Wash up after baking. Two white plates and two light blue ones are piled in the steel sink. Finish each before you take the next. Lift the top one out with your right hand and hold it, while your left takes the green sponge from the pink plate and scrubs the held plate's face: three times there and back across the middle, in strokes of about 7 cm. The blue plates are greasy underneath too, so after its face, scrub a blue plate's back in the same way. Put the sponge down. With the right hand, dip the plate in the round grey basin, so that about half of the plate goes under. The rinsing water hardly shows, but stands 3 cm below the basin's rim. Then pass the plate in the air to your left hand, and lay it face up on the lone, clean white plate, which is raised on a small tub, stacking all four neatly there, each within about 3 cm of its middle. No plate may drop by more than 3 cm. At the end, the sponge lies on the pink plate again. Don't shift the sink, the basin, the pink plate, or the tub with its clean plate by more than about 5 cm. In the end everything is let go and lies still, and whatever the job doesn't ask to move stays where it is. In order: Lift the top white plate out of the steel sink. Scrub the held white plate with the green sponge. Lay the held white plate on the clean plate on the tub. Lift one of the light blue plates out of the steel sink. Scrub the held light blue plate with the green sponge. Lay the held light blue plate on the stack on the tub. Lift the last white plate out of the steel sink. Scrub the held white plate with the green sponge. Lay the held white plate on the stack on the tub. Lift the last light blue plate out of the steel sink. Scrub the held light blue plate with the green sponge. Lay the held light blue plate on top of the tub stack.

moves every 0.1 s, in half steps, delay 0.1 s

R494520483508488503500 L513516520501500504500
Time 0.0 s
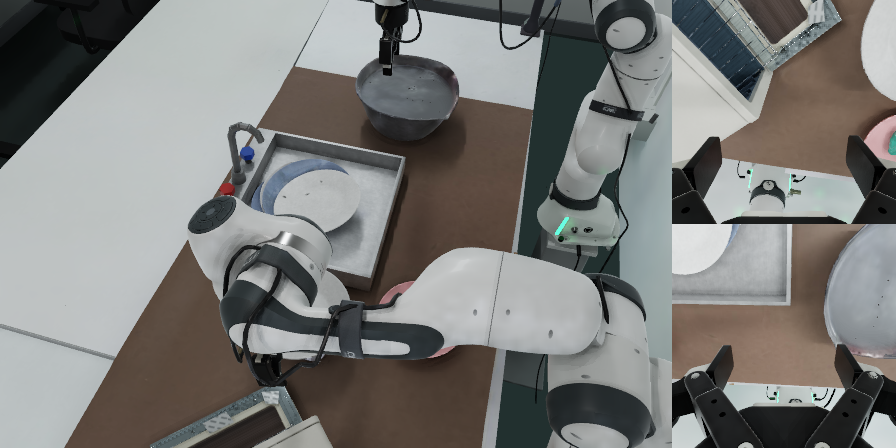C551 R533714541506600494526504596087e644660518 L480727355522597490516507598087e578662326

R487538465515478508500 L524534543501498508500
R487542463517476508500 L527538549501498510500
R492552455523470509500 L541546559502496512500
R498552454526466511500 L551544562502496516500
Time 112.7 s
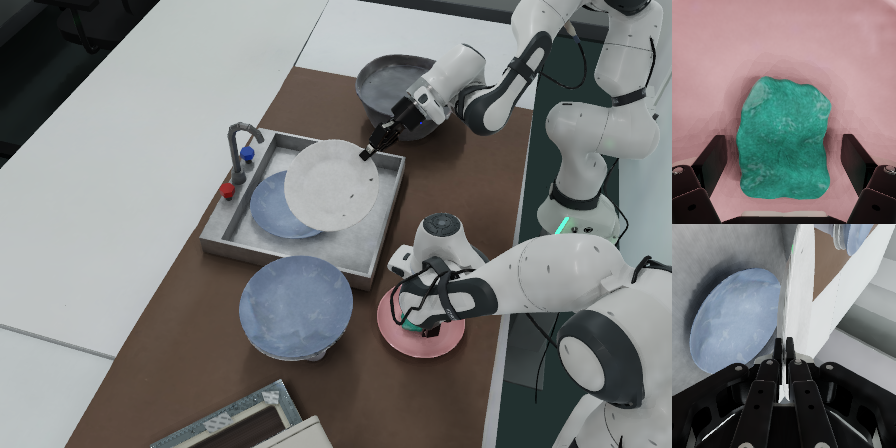C551 R516747499429557459471423443006e655671558 L548798416500600500482500598081e594661335

R561486459517482490494
R554490466513484490494
R559480459511482492494 L500498500500500500460
R566476454513478492494 L500498500500500500460
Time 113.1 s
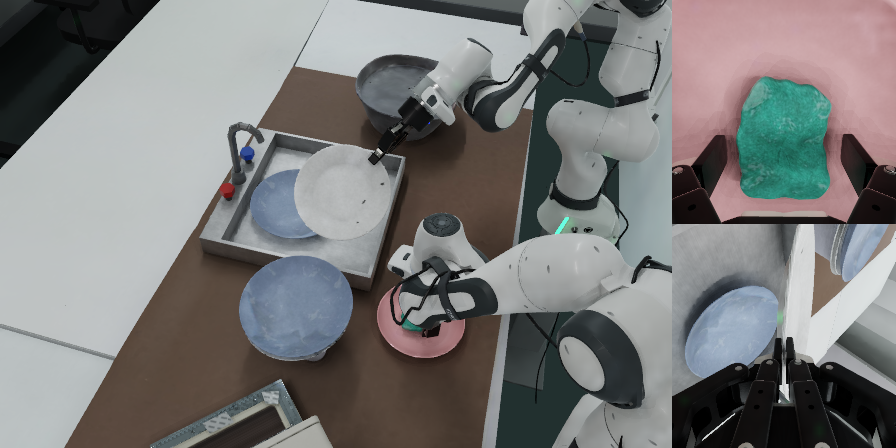C551 R521744492434563459473429435006e661669555 L548798416500600500482500598081e594661335

R560482465509482493494 L500498500500500500460
R548488483503488494494 L500498500500500500460
R536498499501494494494 L500498500500500500460
R531506506499496494494 L498468502502500500460
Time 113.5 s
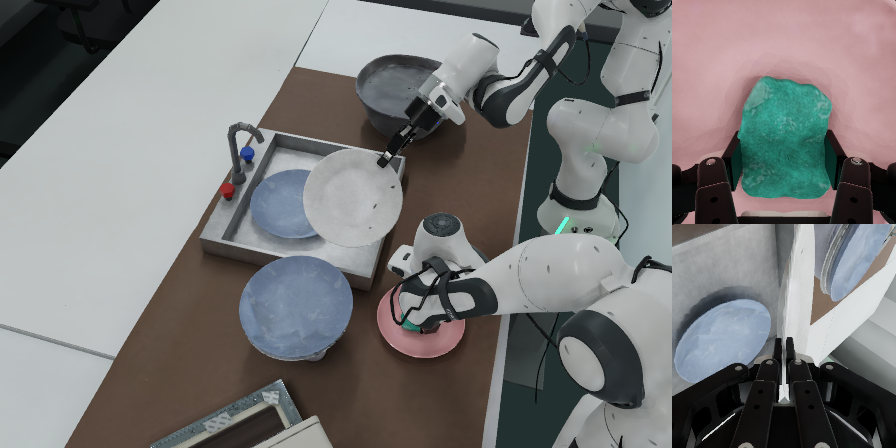C551 R525740486437565457477433430006e664669556 L548798416500600500482500598057e594661334

R529510506501498494494 L494438503502498500460
R527510504 L492410503
R525508505 L496412501
R518504501 L489406508507494493490
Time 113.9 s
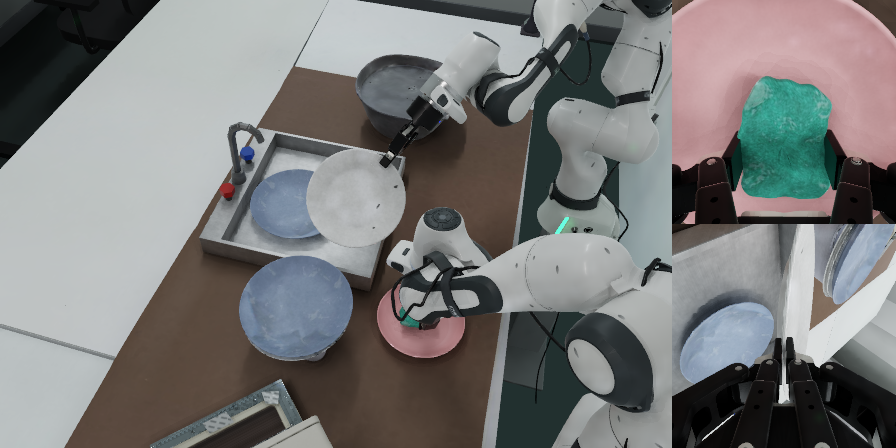C551 R527741487439567458476433429006e666670557 L547793417499600500480500598057e596660333

R510500501 L480406513514490488490
Re502508512 L470404518518488485490
L474422514516492486490
R496502501 L472424518516490486490
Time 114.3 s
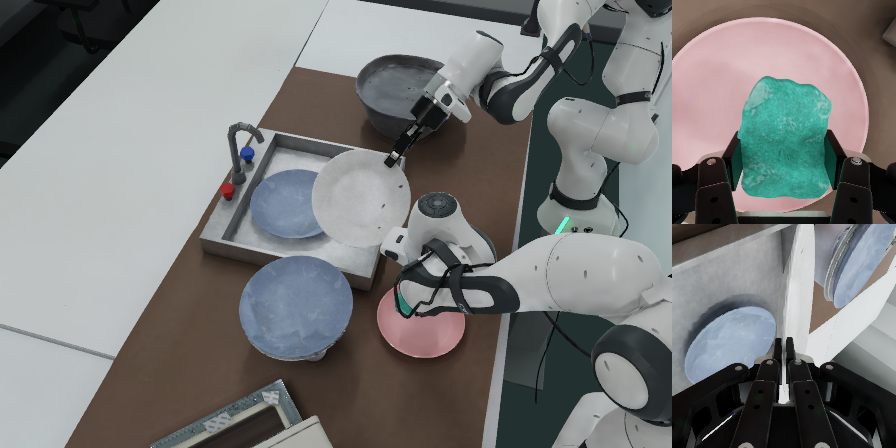C551 R529741487440567457477434429006e668671558 L542781419500600505474495596057e602660329

R494502501 L471422524520488485490
R494502499 L466414531522484483490
R495502497 L475426526520488485490
R495500495 L472428530520488485490
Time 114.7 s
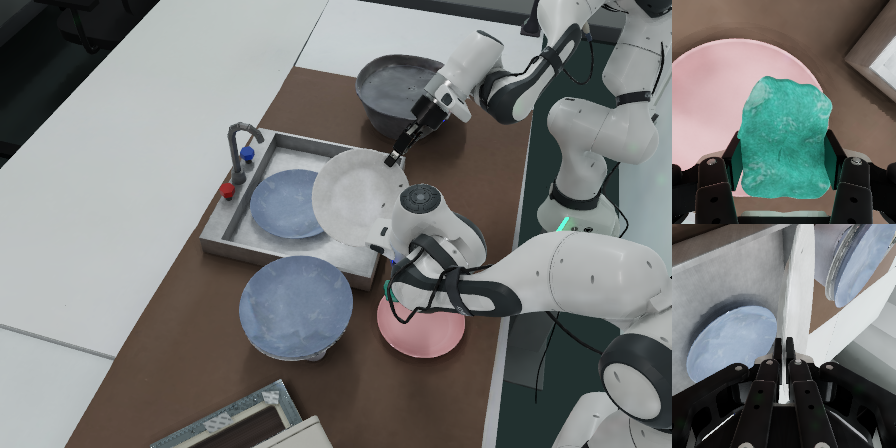C551 R529741488440567457476434429006e668671559 L536772422503599514465488593057e602659327

R495498495 L469428539522488483490
R494496497 L462424546526484482490
R494496499 L471438538522490483490
R494496503 L466446549522490483490
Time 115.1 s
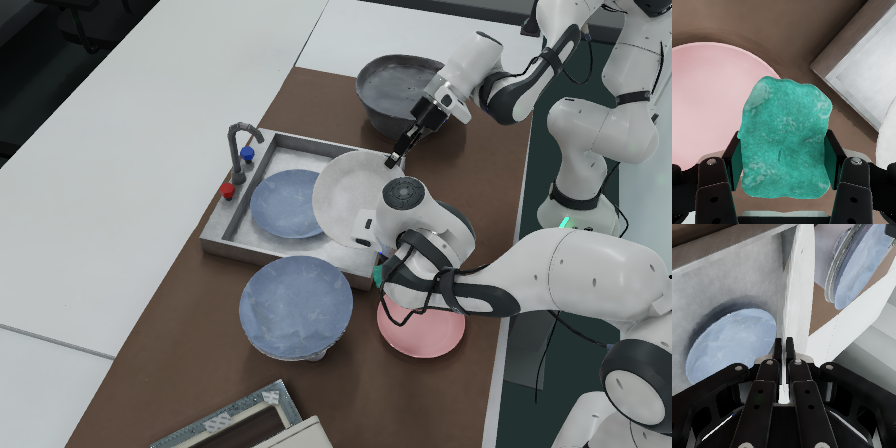C551 R529742487440567457476433429006e668672559 L530763426504597523455481587057e602659327

R496498503 L462454560524488483490
L452454573526484480490
L460468564522488481490
L454474573522486481490
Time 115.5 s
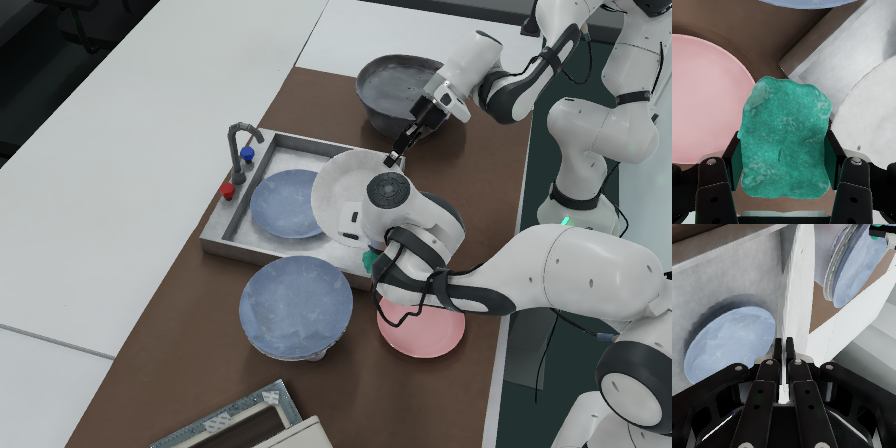C551 R529741487440567457476433430006e668672559 L524755432505594533448475581057e599659327

L451478582524484481490
L443474595526480480490
L451480582522484485490
L447482584524484485490
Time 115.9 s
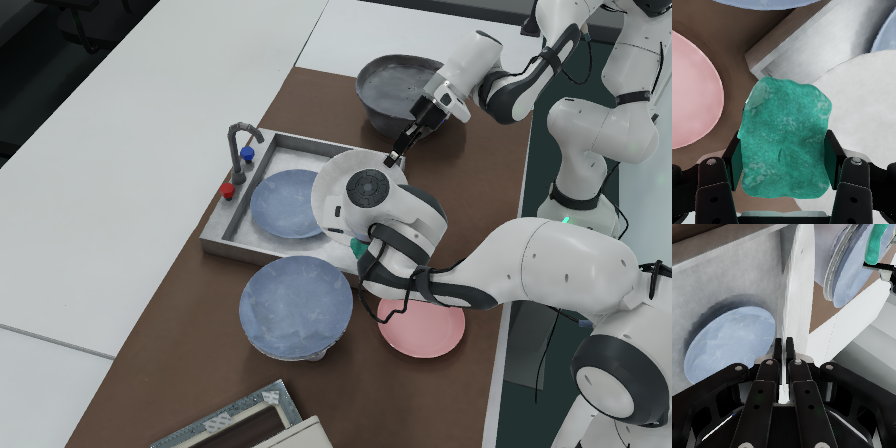C551 R529741487440567457476433430006e668672559 L518752440507591541440471574057e593660331

L446484588526482484490
L442484593526482482490
L451488582522484485490
L464504576516490488490
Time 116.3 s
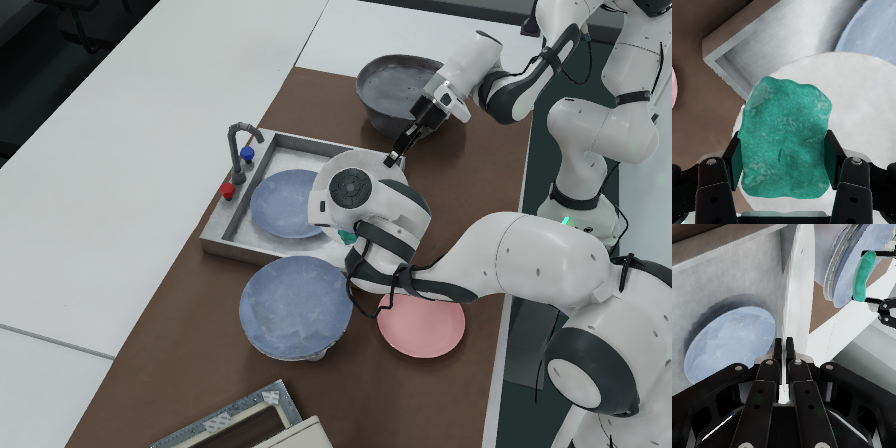C551 R529741487440567457476433430006e668672559 L511750449507586550433467566057e586662334

L477516570514492488490
L489522564513494490490
L494524561511496490490
L496520555509498493490
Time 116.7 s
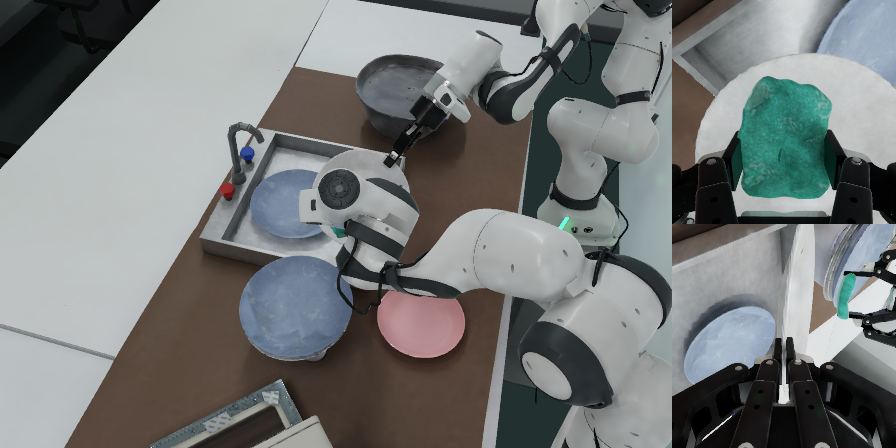C551 R529741487440567457476433430006e668672559 L507752455507584553429467562057e581664337

L497514549509498493490
L496512545509498493490
L496512543509498493490
L496512543509498493490
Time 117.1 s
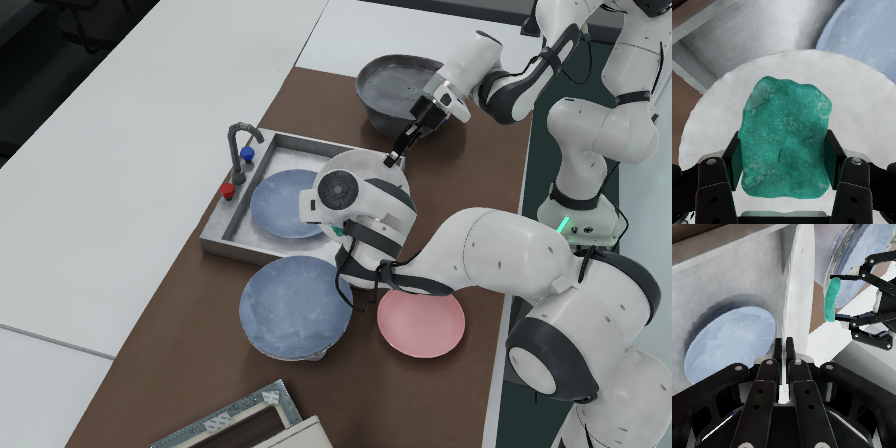C551 R529741487440567457476433429006e668672559 L507755458507584554429467562057e578665339

L496512543509498493490
L497508539509498493490
L497504535507498493490
L498500531507498493490
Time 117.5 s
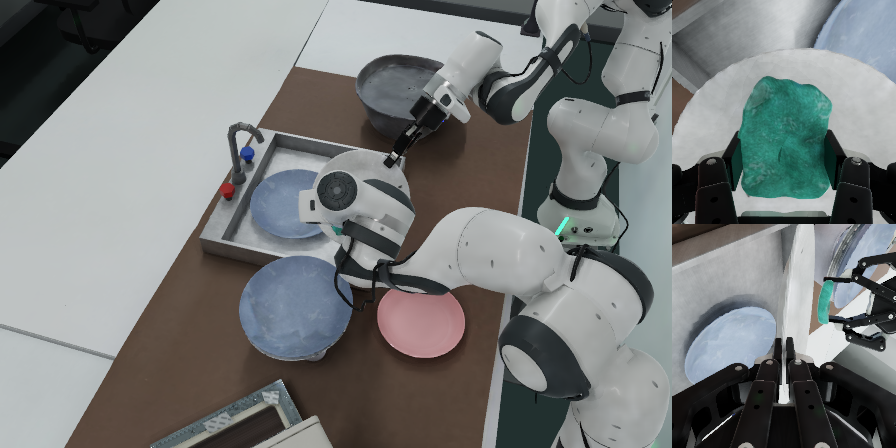C551 R529741487440567457476433429006e668671559 L507757460507584554428466561057e576666341

L498498529507498495490
L498500527507498495490
L500500526507498495490
L499502522505500495490
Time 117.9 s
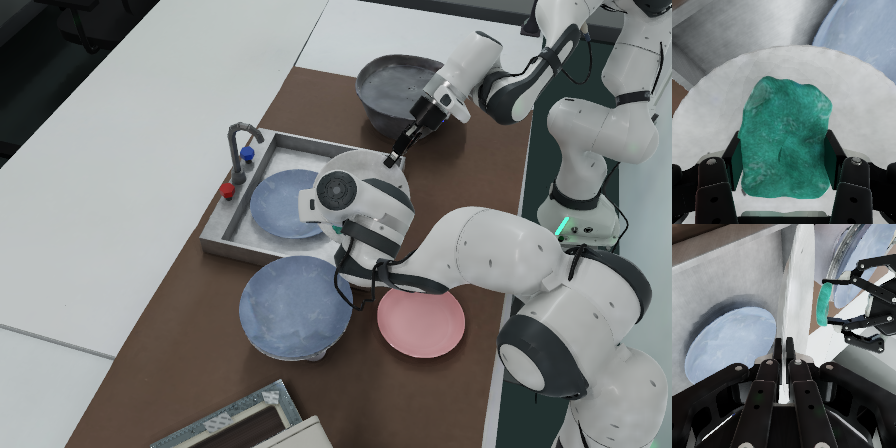C551 R529741487440567457476433429006e668671559 L507756462507583555428466560057e576666341

L498502516
L495502509
L496500503
L497498496
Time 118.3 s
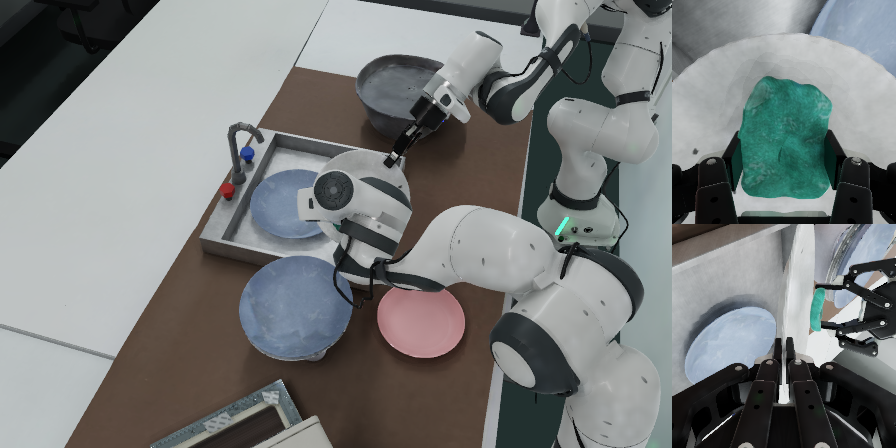C551 R529741487440567457476433429006e668671559 L507757464509582557426467559057e574667342

L499498494
L501498494
L501498494
L503498495
